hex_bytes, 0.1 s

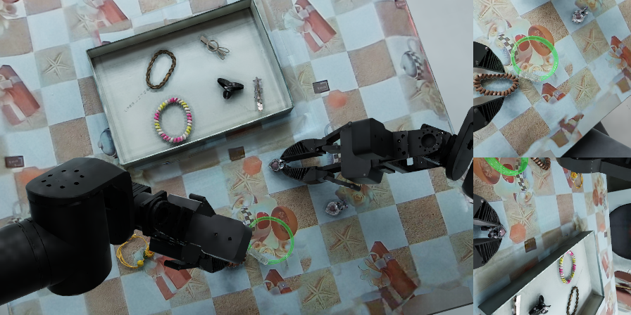R 87 1000 208, -84 54 0, 0 0 100, 15. L -23 966 71, 43 89 -15, -34 0 -94, 27. Camera 1018, 0 98 21, 100 0 0

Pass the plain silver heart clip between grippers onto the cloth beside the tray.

8057F67F980B8037FFB338098378347EC815834B98
